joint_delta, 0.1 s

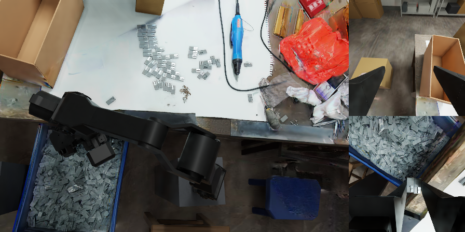R joints 67 112 77 -57 0 -51, 138 5 32, -1 -3 -100, 88 47 -2, 21. L joints 0 69 74 -44 0 1, 350 307 291, 77 0 -64, -1 -100 -1, 85. Camera 16 -80 803, 22 -18 -96, -3 -98 18

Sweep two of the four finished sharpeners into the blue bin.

R538485480509498513494
